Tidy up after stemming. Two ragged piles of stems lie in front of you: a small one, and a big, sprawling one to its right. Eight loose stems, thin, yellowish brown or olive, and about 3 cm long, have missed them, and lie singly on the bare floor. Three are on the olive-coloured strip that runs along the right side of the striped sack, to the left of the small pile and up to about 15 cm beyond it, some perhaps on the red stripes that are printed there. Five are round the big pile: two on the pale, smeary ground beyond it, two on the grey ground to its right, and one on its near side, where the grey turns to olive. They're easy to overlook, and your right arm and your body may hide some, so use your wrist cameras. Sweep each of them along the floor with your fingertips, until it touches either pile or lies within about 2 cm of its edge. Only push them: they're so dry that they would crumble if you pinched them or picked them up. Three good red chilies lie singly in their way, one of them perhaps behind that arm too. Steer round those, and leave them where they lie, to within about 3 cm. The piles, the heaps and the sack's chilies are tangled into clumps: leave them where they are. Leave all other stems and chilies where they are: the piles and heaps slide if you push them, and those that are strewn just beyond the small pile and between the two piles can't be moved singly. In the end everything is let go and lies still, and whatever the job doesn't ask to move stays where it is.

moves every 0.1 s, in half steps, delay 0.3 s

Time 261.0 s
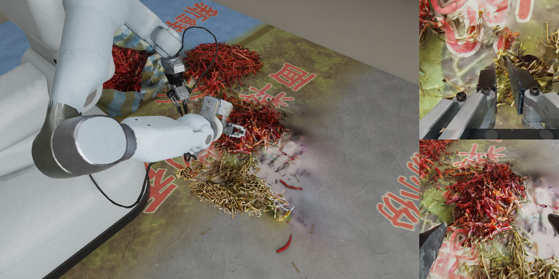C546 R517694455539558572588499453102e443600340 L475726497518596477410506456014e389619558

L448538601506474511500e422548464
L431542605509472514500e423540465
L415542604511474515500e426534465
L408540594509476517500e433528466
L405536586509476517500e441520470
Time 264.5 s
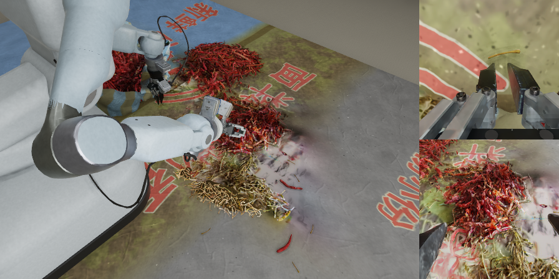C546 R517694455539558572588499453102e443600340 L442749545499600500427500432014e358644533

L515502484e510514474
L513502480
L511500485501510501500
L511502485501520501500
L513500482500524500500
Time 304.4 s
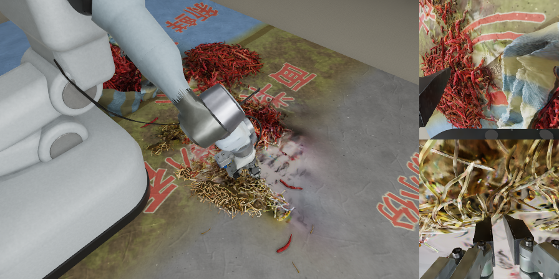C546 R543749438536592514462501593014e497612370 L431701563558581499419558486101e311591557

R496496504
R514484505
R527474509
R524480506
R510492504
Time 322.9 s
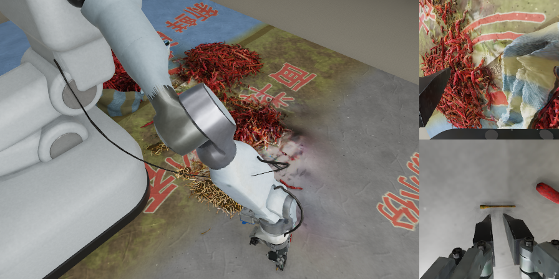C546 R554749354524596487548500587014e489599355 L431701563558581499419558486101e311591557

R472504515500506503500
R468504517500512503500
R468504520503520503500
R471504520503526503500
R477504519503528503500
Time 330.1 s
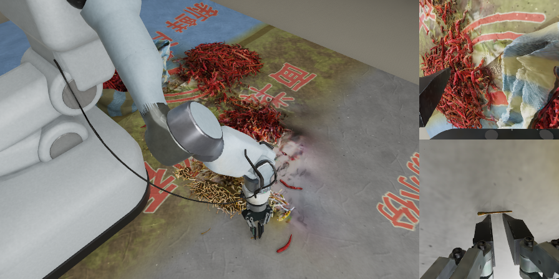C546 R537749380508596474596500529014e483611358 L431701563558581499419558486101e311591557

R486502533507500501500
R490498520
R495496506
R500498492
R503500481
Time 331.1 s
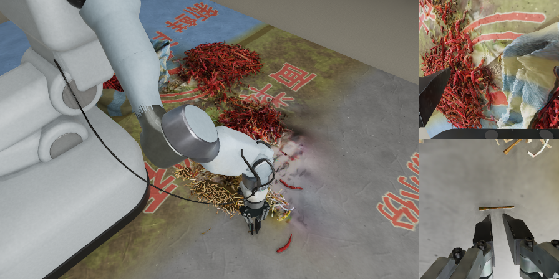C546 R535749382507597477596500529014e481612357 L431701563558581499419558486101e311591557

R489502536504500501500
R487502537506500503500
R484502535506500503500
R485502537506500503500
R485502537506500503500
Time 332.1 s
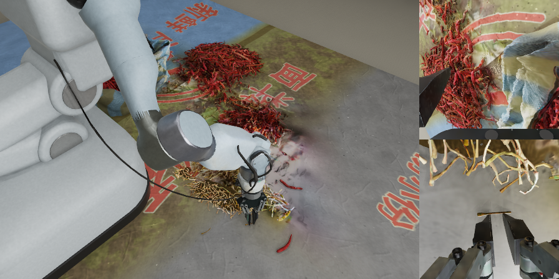C546 R533748391506598480596500529014e479616359 L431701563558581499419558486101e311591557

R505500486
R505500486
R505500491
R504502496e487510502
R503500497e487510502
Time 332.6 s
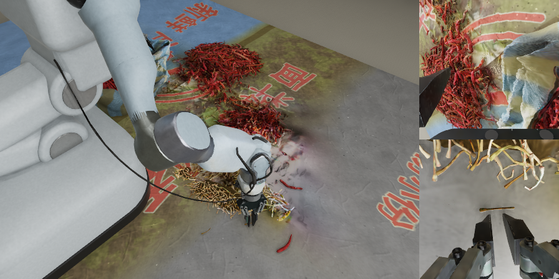C546 R533749389505598480596501529014e477616358 L431701563558581499419558486101e311591557

hold
hold
hold
R496500502503502500500
R493500507504504501500
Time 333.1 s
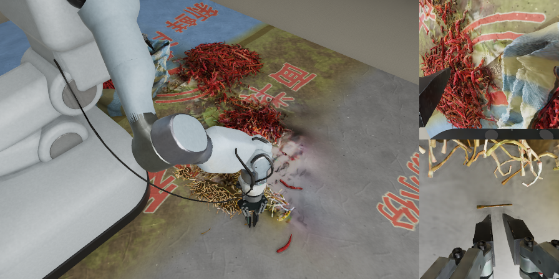C546 R533749389506598480596500529014e476617358 L431701563558581499419558486101e311591557

R491500516
R491500522
R491500530
R490500532e488520510
R489500536e485522511
R489500539
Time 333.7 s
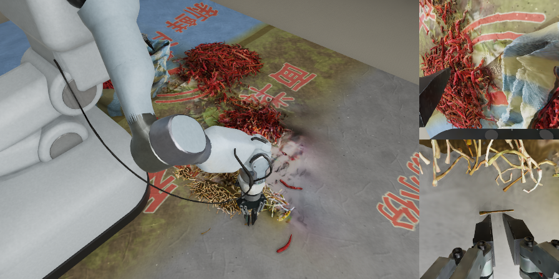C546 R532749392505598481596500527014e475619359 L431701563558581499419558486101e311591557

R489502539
R489502533
R491498522
R493496513e484508499
R501486490e481500491
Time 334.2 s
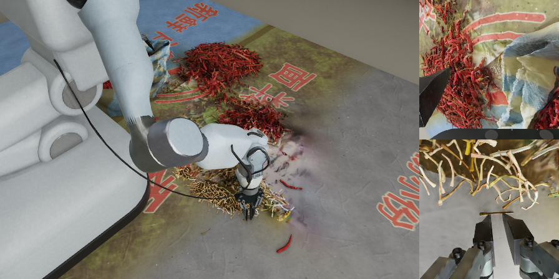C546 R531749396505598480596500527014e474621360 L431701563558581499419558486101e311591557

R507476474
R511480483
R504490496
R500498503
hold
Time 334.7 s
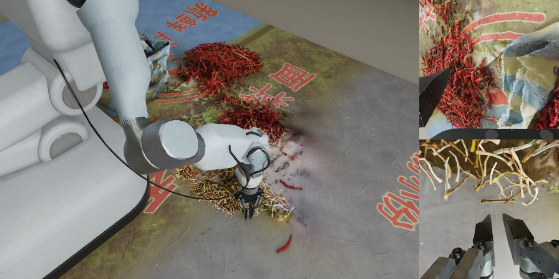C546 R531746394505598482596500527014e472620359 L431701563558581499419558486101e311591557

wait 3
R503478500
R503460497
R507432487
R505412483
R509434476e487464469
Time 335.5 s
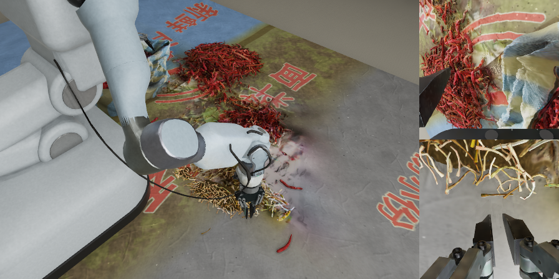C546 R531742394505598482596501527014e472618356 L431701563558581499419558486101e311591557

R510464471e479486481
R501490479
R502496491
hold
hold
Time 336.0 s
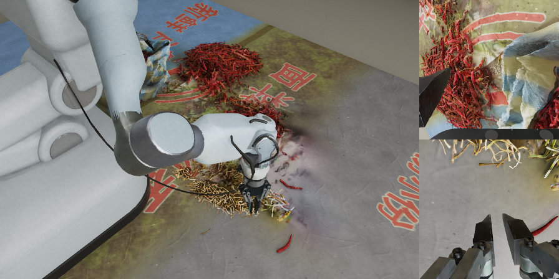C546 R533729388505598482596500527014e469611350 L431701563558581499419558486101e311591557

hold
R484510499501496499500e480508498
R449534497506488500500e437526494
R400558490510478504500e386538493
R369562477512476505500e348536497
R360550463509478505500e337522503
R375532456504484504500e357506507
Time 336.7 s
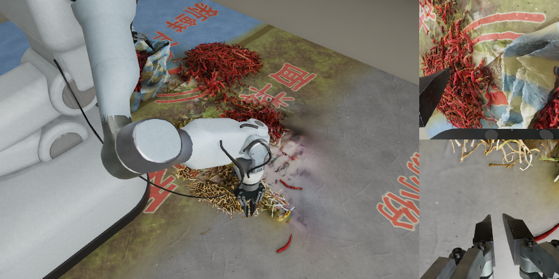C546 R524735388507599486593499537014e458613350 L431701563558581499419558486101e311591557

R416514467503492503500e406498508
R468502484e462498503
R500498497
R504498501
hold
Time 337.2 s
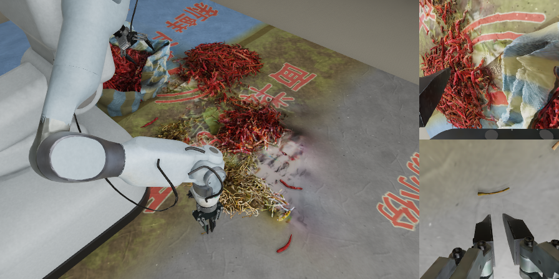C546 R498743380504600491587500549014e430618351 L431701563558581499419558486101e311591557

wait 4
R500502500
R497512500
R496522502497502500500
R492524503
R492520506
R492516503
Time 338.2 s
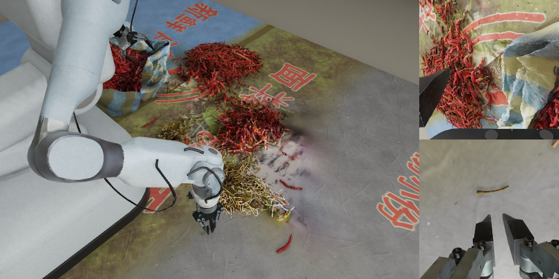C546 R499744380506599490588500548014e429618351 L431701563558581499419558486101e311591557

R493514505
R492512506
R492510506501502501500
R492508506
R493506507
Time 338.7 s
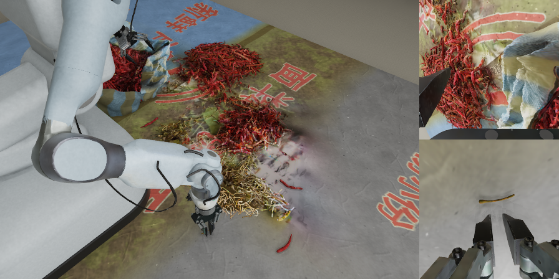C546 R498748381505599490588500548014e429620353 L431701563558581499419558486101e311591557

R491506513
R489504517
R488502522
R487502523501502501500
R487502523501514501500
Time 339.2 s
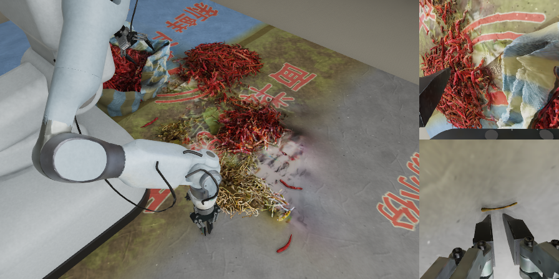C546 R496749383505599491588500547014e428622354 L431701563558581499419558486101e311591557

R488502525503526500500
R488502527504530501500
R488502527504530501500
R491502527504528501500
R491502527504528501500
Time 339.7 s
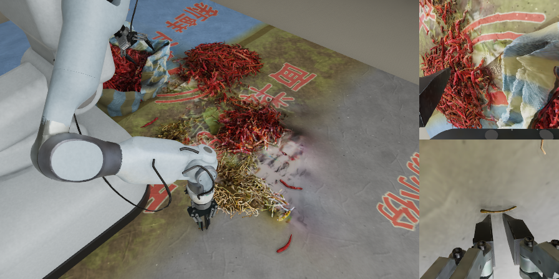C546 R494749387503599491594500533014e425625357 L431701563558581499419558486101e311591557

R496498513501516501500
R499494499e507492490
R502496486e511486483
R502502480
R497506492
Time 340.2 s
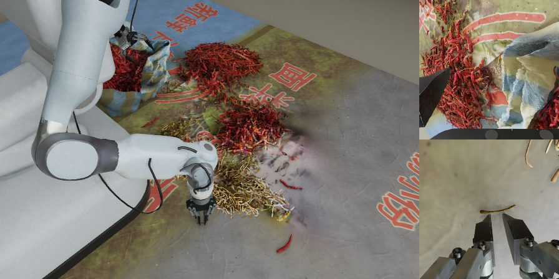C546 R493748390502600492599500516014e422628361 L431701563558581499419558486101e311591557

R497506497
R498504511
R497502519
R494502527501508501500
R493502529503516500500e498510511
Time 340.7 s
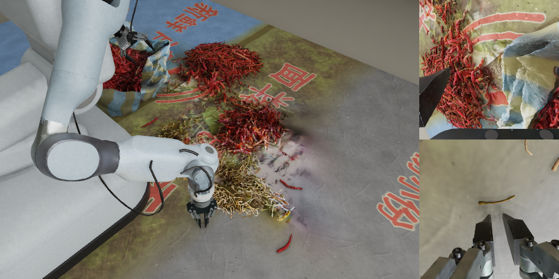C546 R493749389502600491599500516014e423627360 L431701563558581499419558486101e311591557

R494502533504512501500e499508510
R494502533504506501500
R494502536
R491502533
R494502533504500501500
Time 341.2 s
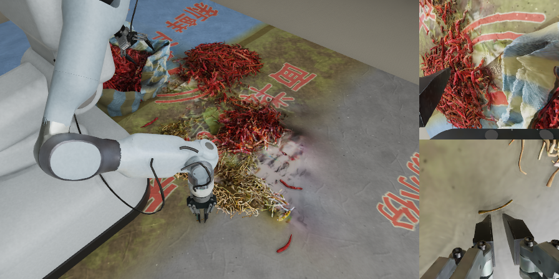C546 R493749394501600493600499508014e423629362 L431701563558581499419558486101e311591557

R494502533
R493502531
R493502531504498501500
R494498516
R496494499
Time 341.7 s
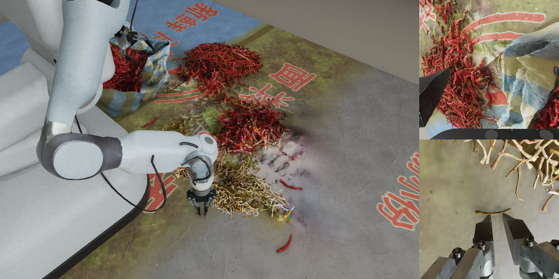C546 R492749401501600494600499507014e423631364 L431701563558581499419558486101e311591557

R495496493
R498498490
R501500490
R502502486
R501502487
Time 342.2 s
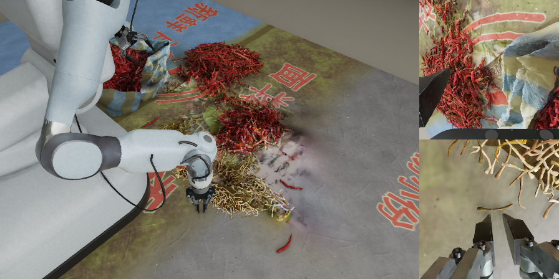C546 R492748401501600496600500508014e423630364 L431701563558581499419558486101e311591557

R498504493
R500506497
R500504500
hold
hold
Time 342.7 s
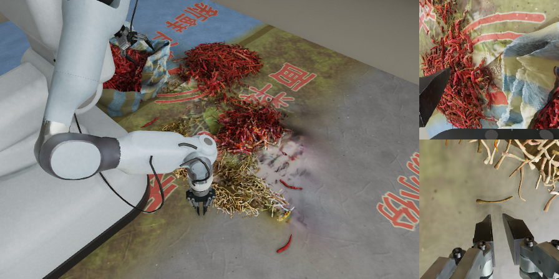C546 R492749399501600496600499508014e423630364 L431701563558581499419558486101e311591557

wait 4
R497502503492500500500
R497500506484498499500
R498502514492496500500
R497502521
R495502520e491512519
R494502521e487514520
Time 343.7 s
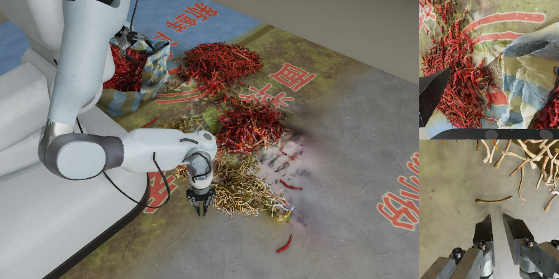C546 R492749401501599489600500509014e424632365 L431701563558581499419558486101e311591557

R493502529501492501500
R493502529501482501500
R490502529501480501500
R490502526501482501500
R490502526501490501500
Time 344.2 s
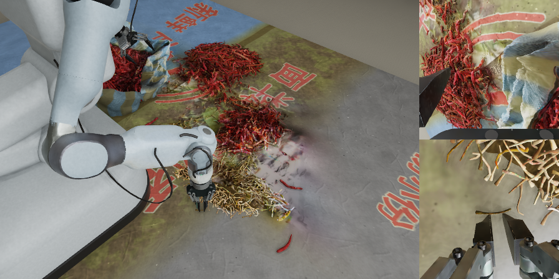C546 R492749405502599489599500516014e425633367 L431701563558581499419558486101e311591557

R490502526
R500500500
R500500500
R501500493
hold
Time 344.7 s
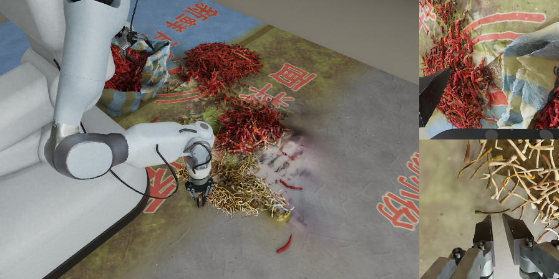C546 R491749409502599490597500523014e426633366 L431701563558581499419558486101e311591557

hold
R496488496490498496500
R491478495481494494500
R480484501480490495500
R477492495477490492500e482512519
R483498501487494496500e478512521
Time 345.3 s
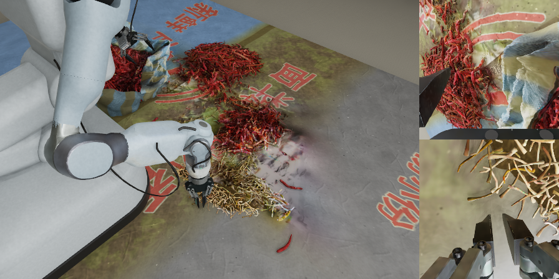C546 R490747407504598482597500524014e426633367 L431701563558581499419558486101e311591557

R486502512
R504498501
hold
hold
hold
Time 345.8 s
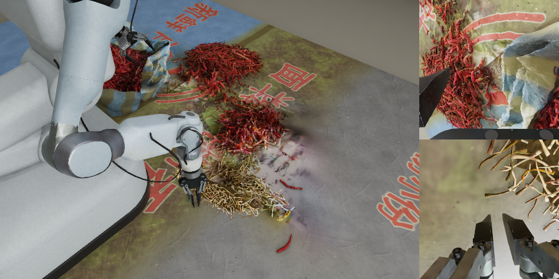C546 R487746406508596473596500528014e424634369 L431701563558581499419558486101e311591557

hold
R501504501504504501500
R500510503507508501500
R499512501507510501500
R494512503507510504500e480508519
R496510504507510504500e480508519
R495510506509510502500
R497508506504506501500
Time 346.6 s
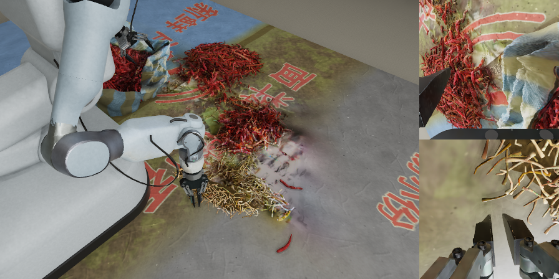C546 R488748407505598478598500522014e422635370 L431701563558581499419558486101e311591557

R496506504
R496504513
R492504517
R491502522
R491502522
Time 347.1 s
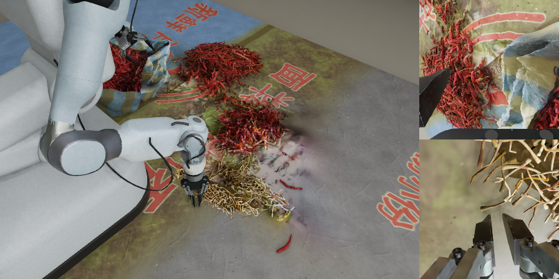C546 R488749409504598481598500518014e421636373 L431701563558581499419558486101e311591557

R491502524501496501500
R491502524501492501500
R490502523500482500500
R490502523500474500500
R492500509501484501500
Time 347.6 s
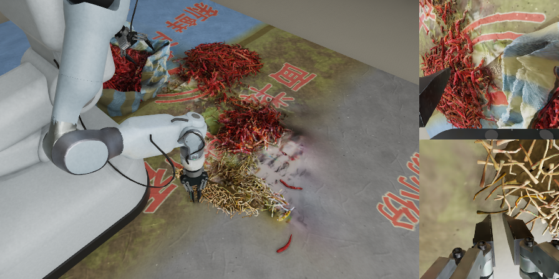C546 R487749413504598481598500520014e421637374 L431701563558581499419558486101e311591557

R497496494
R501498484
R506500479
R502504489
R497506497
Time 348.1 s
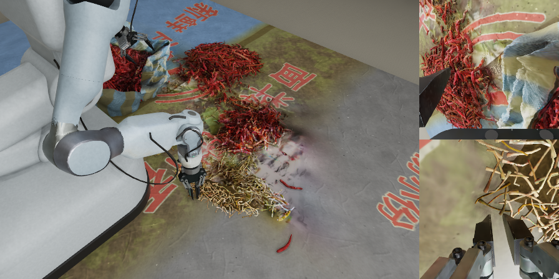C546 R486749414506598482595500531014e423637372 L431701563558581499419558486101e311591557

R495506509
R492504514
R490502520500496500500
R487502523500492500500
R486502528501482501500
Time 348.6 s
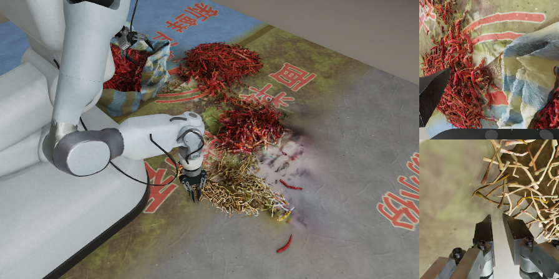C546 R487749414506598482595500531014e423636371 L431701563558581499419558486101e311591557

R484502526501474501500
R484502523501482501500
R483502522500494503500
R485502519
R489502517
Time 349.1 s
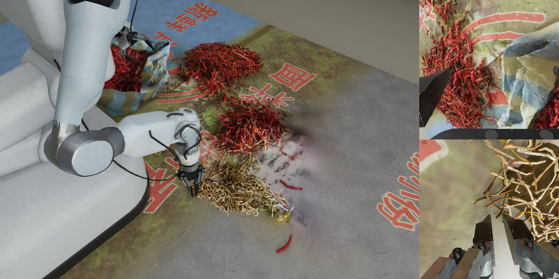C546 R484749420509598483590500544014e424637372 L431701563558581499419558486101e311591557

R494500503
R500496494
R506486481
R512478473
R508484480
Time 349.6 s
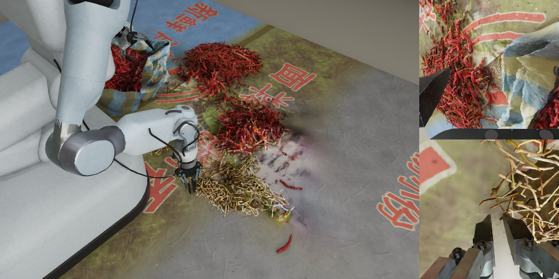C546 R484748421508598483590500545014e424637371 L431701563558581499419558486101e311591557

R501494493
hold
hold
hold
hold
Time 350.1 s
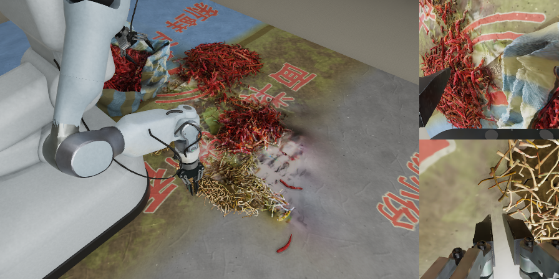C546 R485746418508598483590500544014e424634368 L431701563558581499419558486101e311591557

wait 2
R500490500
R501478499
R504458498503500500500
R504442496507500501500
R507430493510500504540
R509424490512500505540
R514422488513500504540
R513422482513500504540e512450449
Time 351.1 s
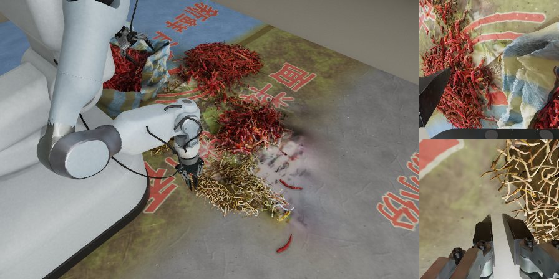C546 R484735417505599487590501545026e424630363 L431701563558581499419558486101e311591557

R520440469511500502540e519446447
R526458456507500501531
R521482459504500501516
R518494468503500500506e516470474
R509500481e518478481
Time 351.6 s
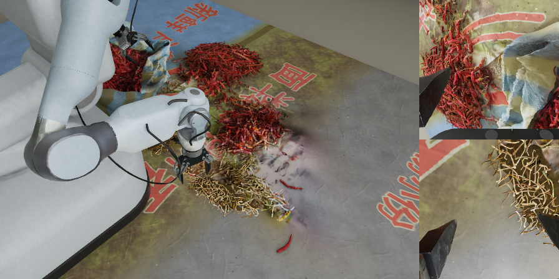C546 R487718412500600499589500545095e426620353 L431701563558581499419558486101e311591557

R504502487
hold
hold
hold
R495506517500500500460
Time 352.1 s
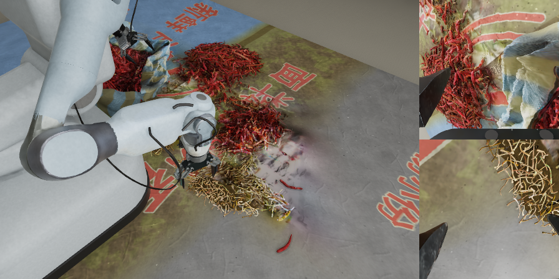C546 R490718408500600500589500545101e428616350 L431701563558581499419558486101e311591557

R489508536500500500460
R476514573501498501460
R469520602501496501460e544544526
R463522623503492500460e547556540
R461524625500490500469
R456526631503492503484
